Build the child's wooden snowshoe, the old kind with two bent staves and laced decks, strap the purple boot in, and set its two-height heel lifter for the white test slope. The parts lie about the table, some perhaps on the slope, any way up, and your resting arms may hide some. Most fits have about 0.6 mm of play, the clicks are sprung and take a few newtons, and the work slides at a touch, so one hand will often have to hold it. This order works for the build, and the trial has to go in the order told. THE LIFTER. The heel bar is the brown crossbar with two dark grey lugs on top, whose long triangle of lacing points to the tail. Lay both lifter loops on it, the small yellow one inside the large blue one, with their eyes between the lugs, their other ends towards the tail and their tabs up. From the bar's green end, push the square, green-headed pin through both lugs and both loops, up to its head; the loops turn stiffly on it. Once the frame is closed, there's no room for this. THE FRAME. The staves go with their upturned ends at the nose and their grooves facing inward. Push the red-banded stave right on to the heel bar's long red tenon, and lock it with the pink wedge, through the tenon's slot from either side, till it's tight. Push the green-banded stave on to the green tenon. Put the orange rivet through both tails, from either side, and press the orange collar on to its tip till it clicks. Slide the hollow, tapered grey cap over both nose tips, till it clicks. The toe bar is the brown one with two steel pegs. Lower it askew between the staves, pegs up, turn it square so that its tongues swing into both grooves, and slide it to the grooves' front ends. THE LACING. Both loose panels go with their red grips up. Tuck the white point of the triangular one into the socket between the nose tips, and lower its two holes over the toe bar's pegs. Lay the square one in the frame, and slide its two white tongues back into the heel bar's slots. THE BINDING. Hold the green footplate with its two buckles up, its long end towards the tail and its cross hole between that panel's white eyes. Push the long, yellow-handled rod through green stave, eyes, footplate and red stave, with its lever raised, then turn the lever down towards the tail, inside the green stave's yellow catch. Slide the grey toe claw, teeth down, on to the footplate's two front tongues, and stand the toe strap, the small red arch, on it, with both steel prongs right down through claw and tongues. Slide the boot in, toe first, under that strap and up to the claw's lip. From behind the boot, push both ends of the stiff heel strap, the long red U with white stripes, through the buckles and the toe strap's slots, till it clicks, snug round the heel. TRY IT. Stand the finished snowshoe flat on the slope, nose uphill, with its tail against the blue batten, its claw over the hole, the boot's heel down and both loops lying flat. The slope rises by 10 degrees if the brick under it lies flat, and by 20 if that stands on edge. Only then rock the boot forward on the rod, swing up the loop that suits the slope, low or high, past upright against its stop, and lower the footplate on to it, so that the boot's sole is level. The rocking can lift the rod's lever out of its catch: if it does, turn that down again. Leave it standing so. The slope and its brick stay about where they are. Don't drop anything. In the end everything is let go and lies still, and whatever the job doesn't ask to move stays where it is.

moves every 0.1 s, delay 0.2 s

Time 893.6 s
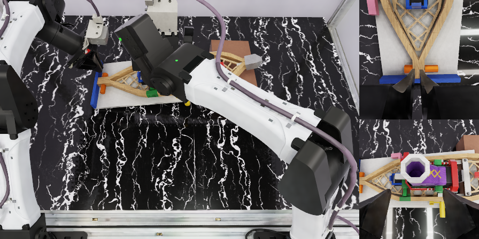C563 R493629360500550586600500500080 L448660370570571498497500400006

R498495500
R499498500
hold
hold
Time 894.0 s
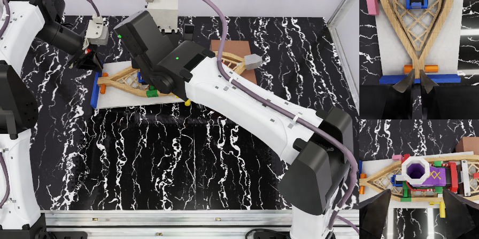C563 R493628360500550587600501500080 L448660370570571498497500400006

R514499498500503500506 L496497487500500500540
R529498496500508500506 L491495474500500500540
R529499495500507500505 L491494474500500500540
R539503493499510499500 L488480474505500500540
R547509495498512498500 L487472475509500500536
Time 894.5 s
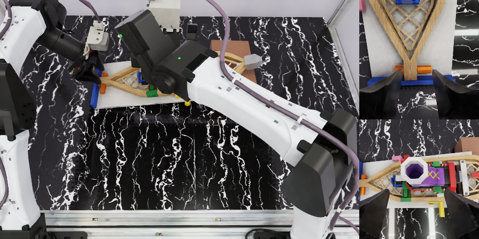C563 R495625358501548588600503497085 L447665363571571493498492400049

R556516496497515497500 L486475465507501500520
R560517496496516497500 L485477464506501500500
R560514495497516497500 L486480468506501500500
R558513494497516497500 L487485468504501500500
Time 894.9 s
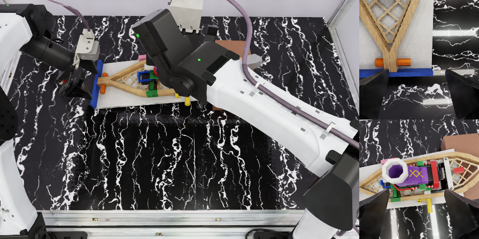C563 R507623357510548587599504486085 L443659354571571496498496400085

R558513492497516497500 L490488472504501500500
R558515492496516497500 L491488476504501501500
R558516492496516497500 L493489479504501501500
R544517494496512496500 L495490485503502501500
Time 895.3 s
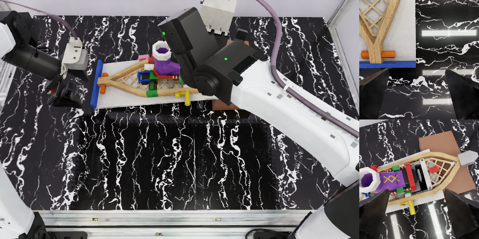C563 R520622355520547586597505474085 L440657347571570497499497400085

R539517493496511496500 L497493490503501501500
R535518493495509496500 L498495493
R536519493495509496500 L498495493
R537518494495509496500 L498495493
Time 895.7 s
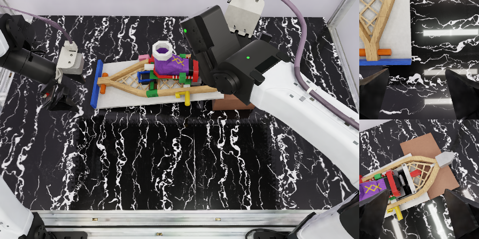C563 R532621354530547583593506463085 L439656344571570498498499400085

R531516494495508496500 L498494494
R526517494495507496500 L498494495
R523518494495506496500 L499496497
R522519495495505496500 L499499498
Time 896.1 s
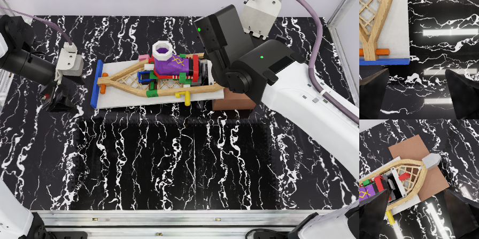C563 R539621353535547581590506457085 L438654343571571499498500400085

R522518495495505496500 L500502498
R522517495495505496500 L500502499
R521517495495505496500 L500502499
R519518495495505496500
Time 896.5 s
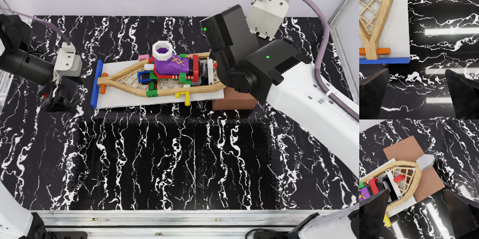C563 R542621353537548580589506455085 L438654343570571499498501400085

R516518495495504496500
R513519496495503496500
R512519496495503496500
R512518496495503496500
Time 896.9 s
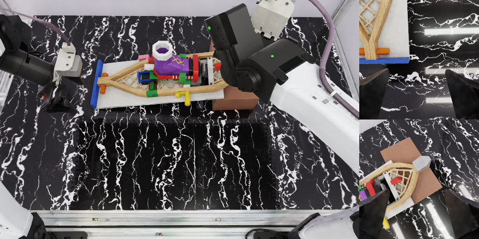C563 R544621353539548579588506453085 L438654342570571499498501400085

R512518496495503496500
R510516497496502496500
R506510498497501498500
R502505500
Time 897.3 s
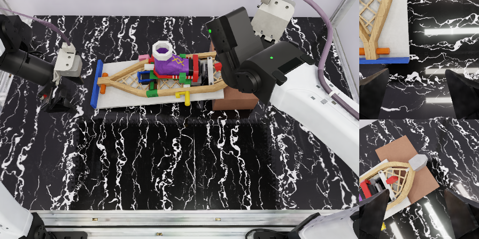C563 R546624352542549577587503451085 L438654342570571499498501400085

R500500501
hold
hold
hold
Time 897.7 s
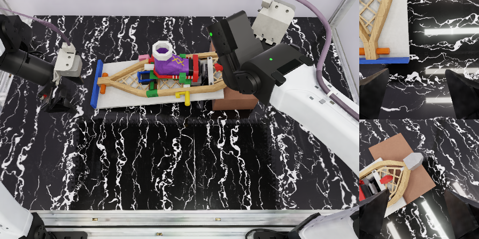C563 R547625351542550576587501451085 L438654342570571499498501400085

hold
hold
hold
hold
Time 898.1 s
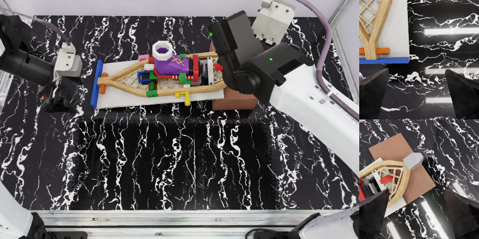C563 R547625351542550576587501451085 L438654342570571499498501400085

hold
hold
hold
hold
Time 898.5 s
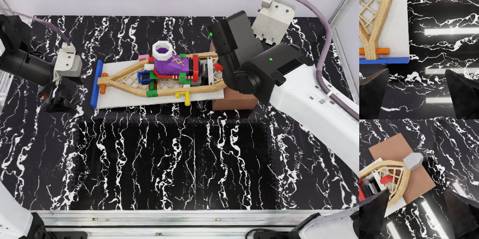C563 R547625351542550576587501451085 L438654342570571499498501400085

hold
hold
hold
hold
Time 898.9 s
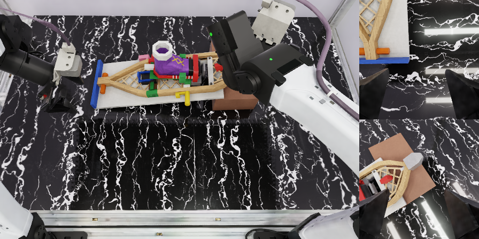C563 R547625351542550576587501451085 L438654342570571499498501400085

done
